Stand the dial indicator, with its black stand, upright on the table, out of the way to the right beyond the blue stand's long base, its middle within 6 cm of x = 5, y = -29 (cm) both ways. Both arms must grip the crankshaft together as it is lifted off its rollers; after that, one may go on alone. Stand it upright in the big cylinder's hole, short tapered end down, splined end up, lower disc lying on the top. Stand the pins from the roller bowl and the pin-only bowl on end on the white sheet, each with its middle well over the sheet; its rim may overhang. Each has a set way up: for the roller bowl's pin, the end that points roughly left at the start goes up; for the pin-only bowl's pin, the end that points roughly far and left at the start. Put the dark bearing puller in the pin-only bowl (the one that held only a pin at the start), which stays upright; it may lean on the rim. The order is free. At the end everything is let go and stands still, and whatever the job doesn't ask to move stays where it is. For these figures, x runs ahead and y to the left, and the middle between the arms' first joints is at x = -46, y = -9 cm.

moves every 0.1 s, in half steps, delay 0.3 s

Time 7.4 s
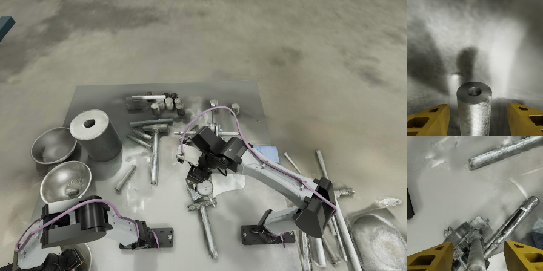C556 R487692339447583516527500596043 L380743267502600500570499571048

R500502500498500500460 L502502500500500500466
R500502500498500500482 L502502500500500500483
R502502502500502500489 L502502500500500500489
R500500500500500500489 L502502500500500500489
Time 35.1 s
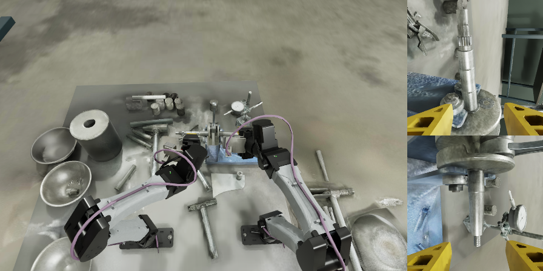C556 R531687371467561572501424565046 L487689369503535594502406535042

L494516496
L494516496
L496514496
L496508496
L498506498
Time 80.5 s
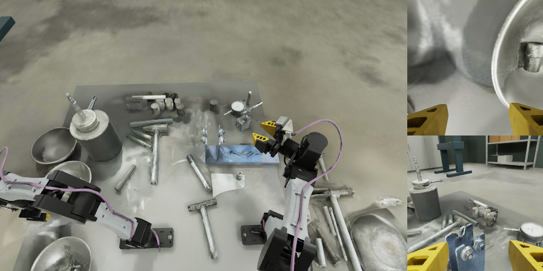C556 R544664364423500564564501577050 L356717316499600507505493600050

L510504527487496491500
L510506523487496493500
L506506527486496495500
L508508519489498493500
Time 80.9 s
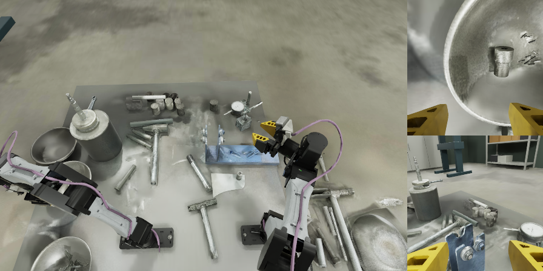C556 R544664364423500564564501577050 L356717328501600505506495600050

L509510513489498493500
L508512505488498495500
L508514505490498495500
L506514504490500497500
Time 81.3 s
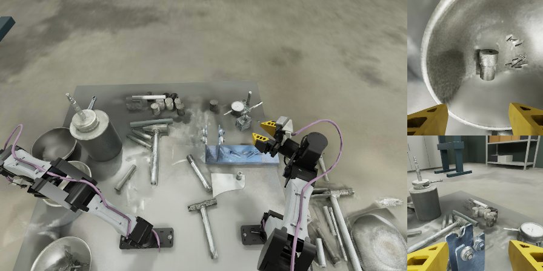C556 R544664364423500564564501577050 L355718334501600504506496600050

L503514506490500497500
L501514506490500499500
L500514506490500499500
L500510504492500499500
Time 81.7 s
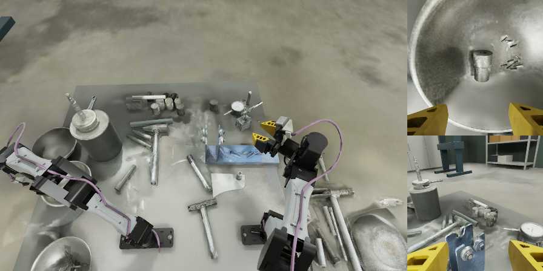C556 R544664364423500564564501577050 L355719336501600503505496600050

L500508498492500499500
L501506492492500497500
L501506490490500497500
L503506490490500497500
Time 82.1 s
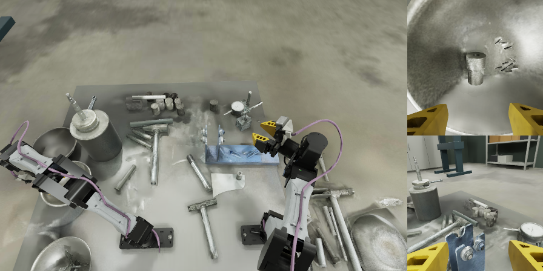C556 R544664364423500564564501577050 L355720338500600503506497600050

L503506488490500497500
L507504489492500497500
L507502493494500498500
L506500495
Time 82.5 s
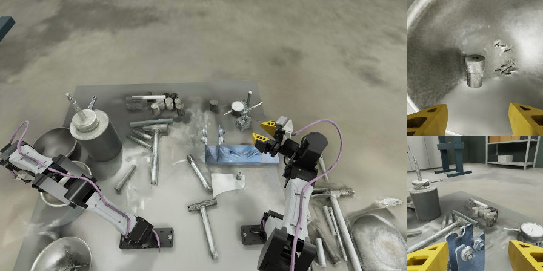C556 R544664364423500564564501577050 L355721338500600502506498600050

L504500496
hold
hold
hold
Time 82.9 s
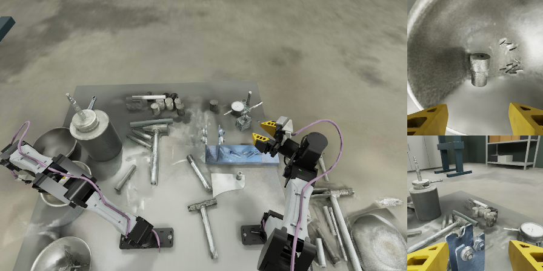C556 R544664364423500564564501577050 L355721337501600500506500600050

hold
L498524506500508498500
L495546510502514500500
L495568512502518498500
L499580514502518498500
L499582512502516498500
L499580510502512500500
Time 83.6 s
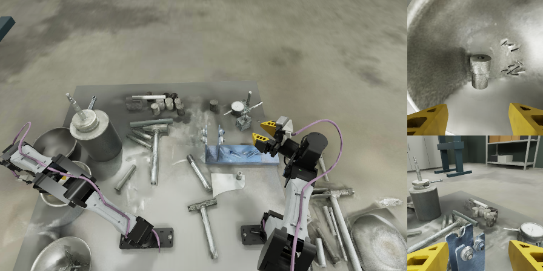C556 R544664364423500564564501577050 L355725337502600499508501600050

L499568510504508500500
L497556508504506502500
L497542508504506502500
L500534506504506500500
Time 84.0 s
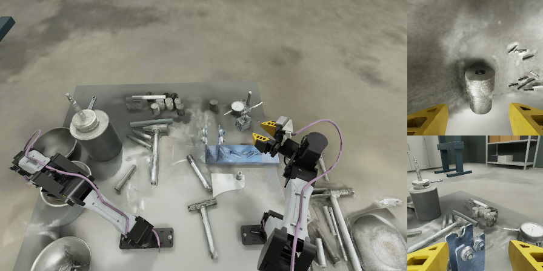C556 R544664364423500564564501577050 L356737338504600497513502599050

L501524506504506500500
L504518504
L506514502
L506512502
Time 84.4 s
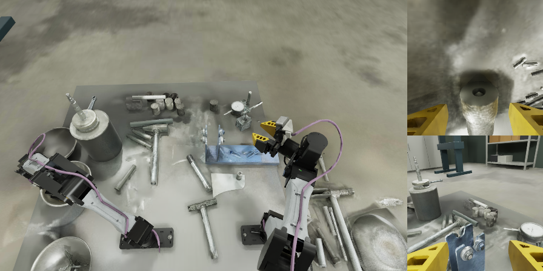C556 R544664364423500564564501577050 L355742338503600498513501599050

L506512500
L508510501
L506508500
L504504502
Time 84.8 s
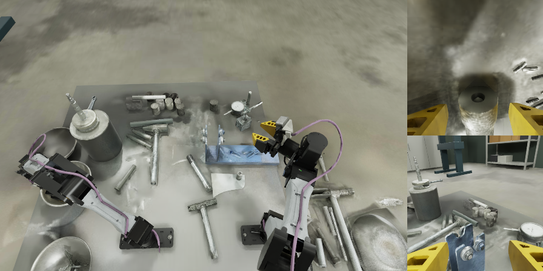C556 R544664364423500564564501577050 L355742338503600498514501599050

L500502502502500500466
L500500502500500500466
L502500500500500500483
L502500500500500500489
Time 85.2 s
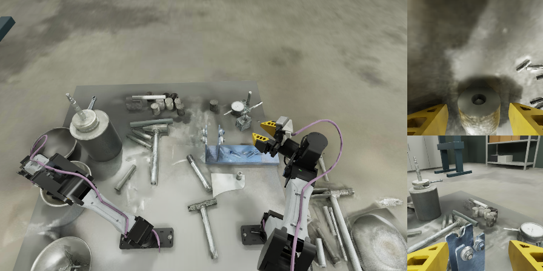C556 R544664364423500564564501577050 L356743338503600499515501599034

L502500500500500500488
L502500500500500500488
L500490500
L500482500
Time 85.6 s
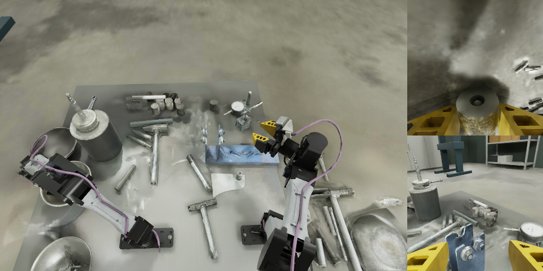C556 R544664364423500564564501577050 L356743338503600499515501599029

L500456500
L502430500
L500404500
L494386503
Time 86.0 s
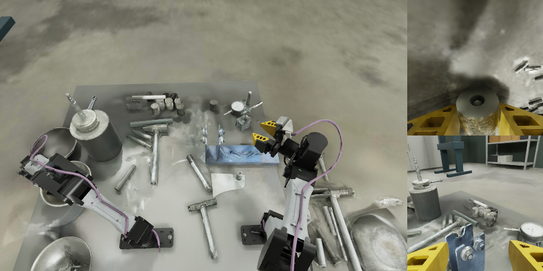C556 R544664364423500564564501577050 L356743338504600499515501599029

L496376502
L500370500
L506396497
L508422497
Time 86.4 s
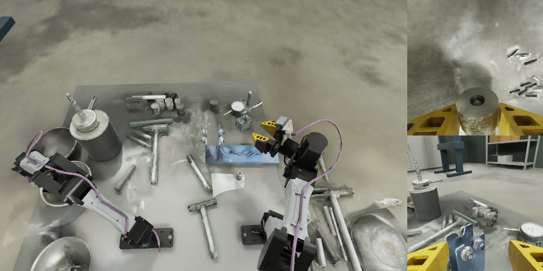C556 R544664364423500564564501577050 L355735339505600498515501599029

L510448495
L504456498
L498456502503500506490
L496458502503500506490
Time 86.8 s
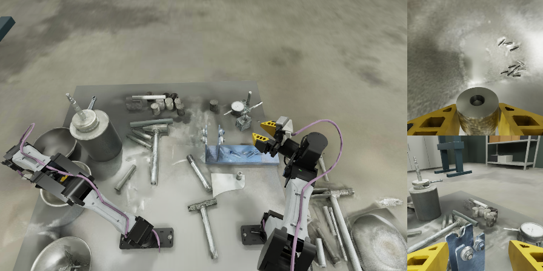C556 R544664364423500564564501577050 L356727338506600497515502599029

L496460502503500506490
L498470502503500506490
L500484500
hold
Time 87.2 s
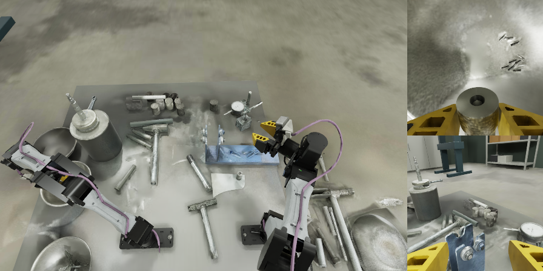C556 R544664364423500564564501577050 L356724338505600498515501599029

L500506500
L500508500
L500508500
L500506500
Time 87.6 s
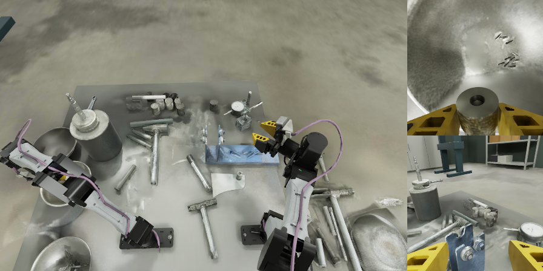C556 R544664364423500564564501577050 L356721338503600499515501599029

L500506500
L500506500
L498506500
L498506500
L498506502
L525498508490504499490
L551490514480508500490
L575480518474512504490
L587470513469512506490
L584456503469508511490
L577452496469504515490
L577456492468502519490
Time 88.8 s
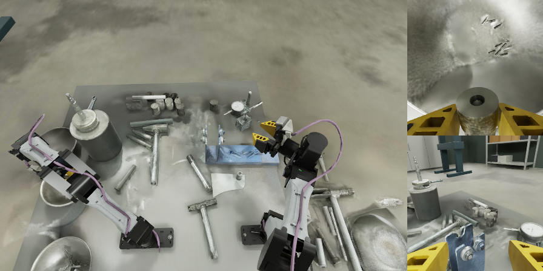C556 R544664364423500564564501577050 L366721344504599490525509596029

L577462490466502519490
L577464488468504521490
L573464488470504524490
L573464488474504526490
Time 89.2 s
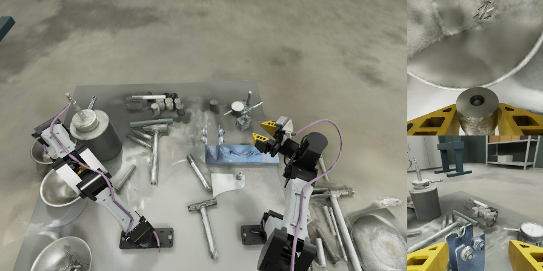C556 R544664364423500564564501577050 L379716349496598479532522592029

L571462488477504530490
L571462488481506531490
L569464488485506533490
L565466489491508533490
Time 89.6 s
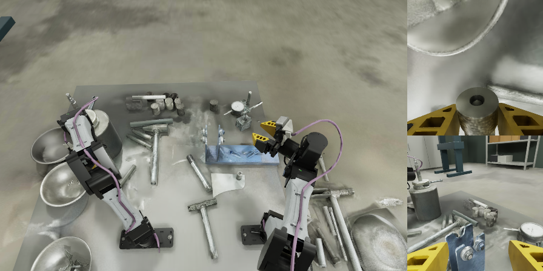C556 R544664364423500564564501577050 L393712352485594470537534587029

L563468491495508536490
L563470493501508536490
L560470497507510537490
L560476497513510535490
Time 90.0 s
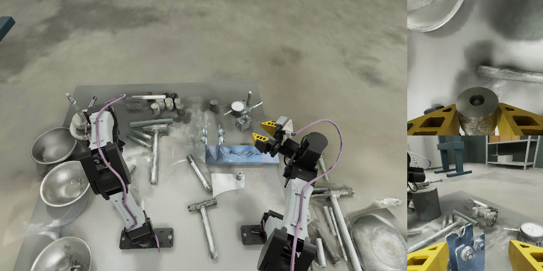C556 R544664364423500564564501577050 L407709355471591470541540582029

L558480501519510534490
L556488503524510530490
L556494507528510528490
L557500509532512527490
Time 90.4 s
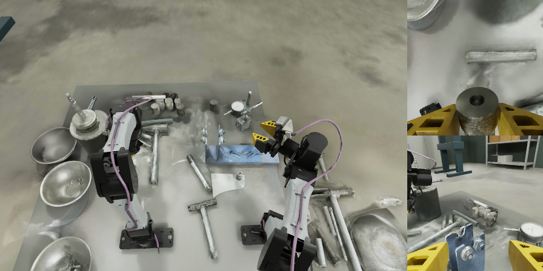C556 R544664364423500564564501577050 L422708356458588479546541579029

L557500513536514525490
L557498519542516522490
L556496525549516520490
L556496527553516518490
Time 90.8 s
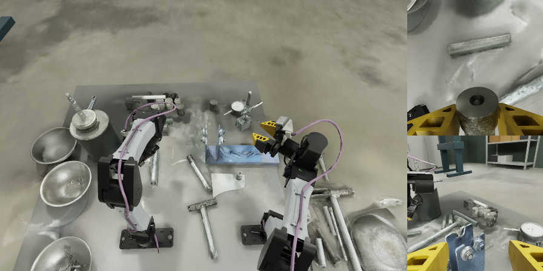C556 R544664364423500564564501577050 L435709357450586495553535577029

L558498529555518515490
L558504527553518512490
L560506527551520512490
L562508525551522510490
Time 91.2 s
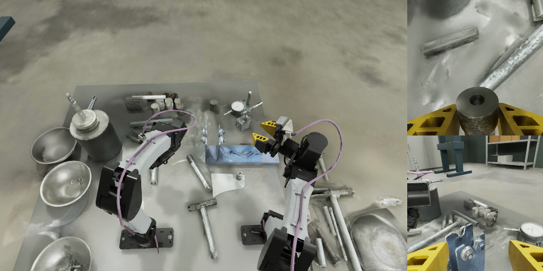C556 R544664364423500564564501577050 L448712358448583519563523574029

L564510525551524510490
L564504523554524506490
L566500526558524505490
L568492526560524503490
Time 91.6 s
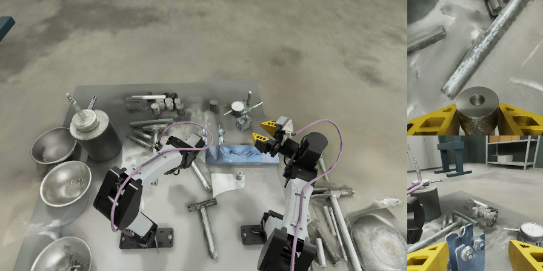C556 R544664364423500564564501577051 L461717358452577541575512565029

L570488524560524503490
L572482522558524503490
L573480518556524503490
L569482510552524506490
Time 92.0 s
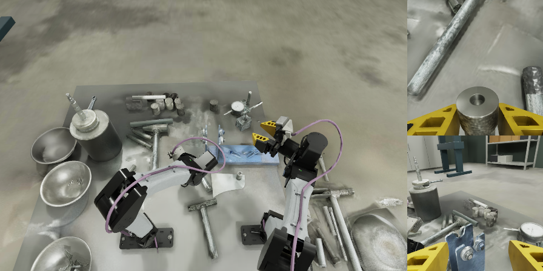C556 R544664364423500564564501577051 L473722357462567563586502550029

L568484504550524508490
L568482498548524508490
L569478494548524508490
L567476487546522508490
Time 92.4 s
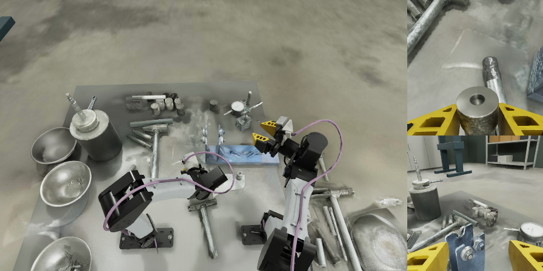C556 R544664364423500564564501577051 L486723356475555580594494533029

L566474483546520506490
L562472479544518506490
L558472477542518505490
L556472475538516503490
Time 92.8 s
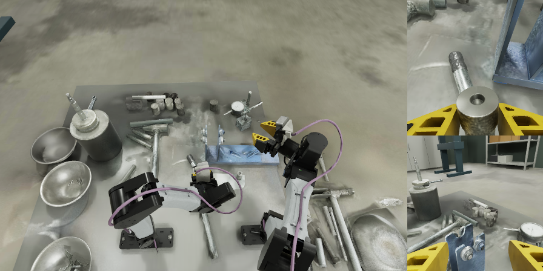C556 R544664364423500564564501577051 L498725351490542590599494514029

L554472472536514501490
L554474474532512499490
L554476474528510498490
L554484480524508498490
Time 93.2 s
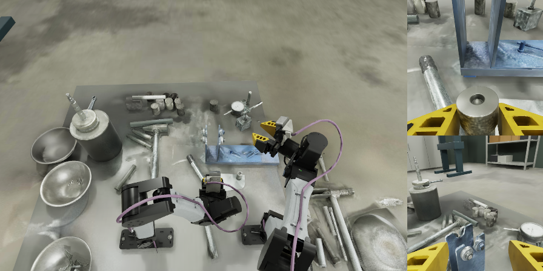C556 R544664364423500564564501577051 L509725345504531595600498496029

L557488485522508498490
L558498503518506497490
L561500517515504493490
L545490520513500489490
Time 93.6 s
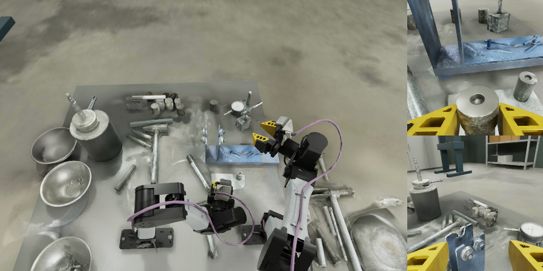C556 R544664364423500564564501577051 L519727340515524596599503484029

L536492527509498487490
L525496534507496487490
L523504538505494486490
L518502530505494488490
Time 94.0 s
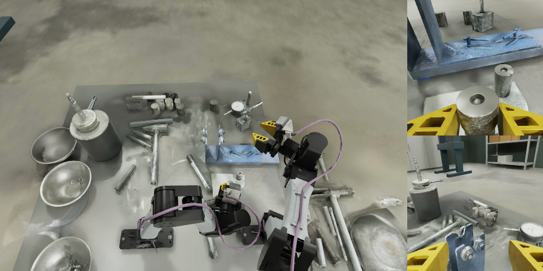C556 R544664364423500564564501577051 L526730341519520596598507479029

L514500521505496488490
L513500515505496486490
L511502515505496486490
L509504517505496488490
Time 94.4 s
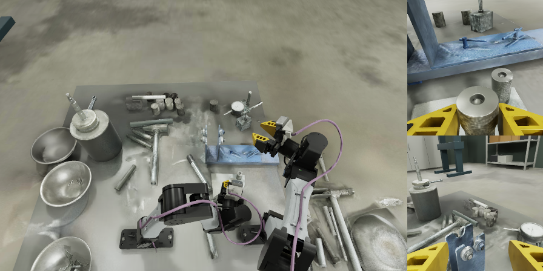C556 R544664364423500564564501577051 L528732345518520596598507480029

L507504517503496488490
L509502517503494486490
L509500517503494486490
L507496513505494486490
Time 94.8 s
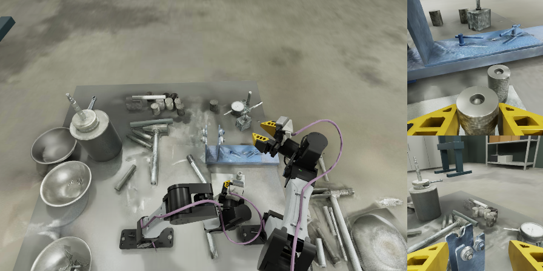C556 R544664364423500564564501577051 L529735346519520596598507480029

L503494510505496488490
L501492510505496488490
L501490510505494488490
L499492510503494488490
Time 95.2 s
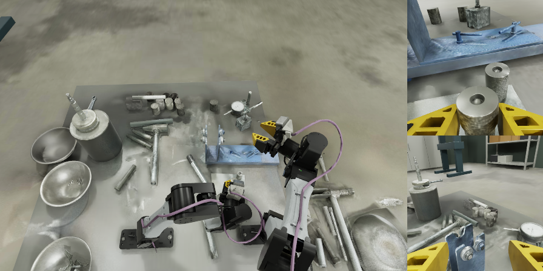C556 R544664364423500564564501577051 L530736347519520596598506480029

L497492510503494490490
L497492508503494490490
L500492506503496492490
L500494504502496494490
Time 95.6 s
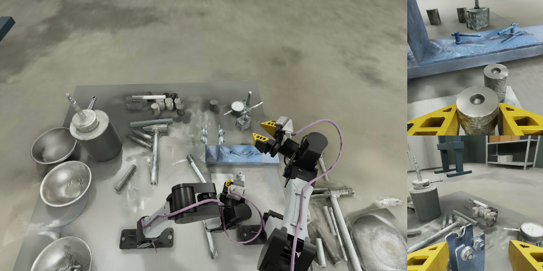C556 R544664364423500564564501577051 L530736347519519596598505480029

L498494502
L496496502
L496498500
hold
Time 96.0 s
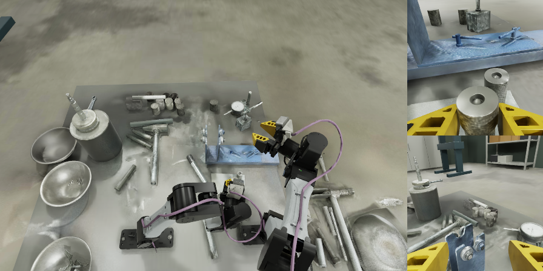C556 R544664364423500564564501577051 L531735348518518597598502481029

hold
hold
hold
L500508500
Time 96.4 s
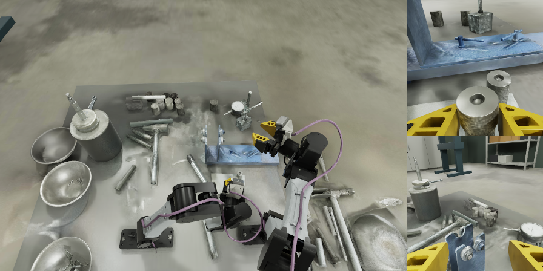C556 R544664364423500564564501577051 L530735348517517597598502482029

L500516502
L500522502
L500526502
L502516502
L504506500
L504502500
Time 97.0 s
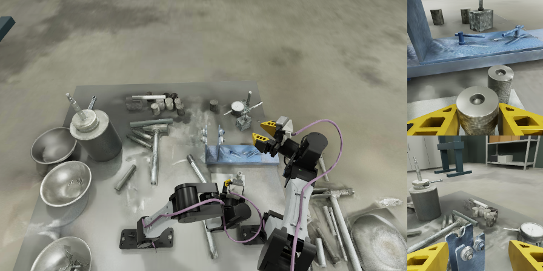C556 R544664364423500564564501577051 L530738348517518597598503482029

L504502500
L502502500500502498514
L502500500500502498509
L502500500500502500514
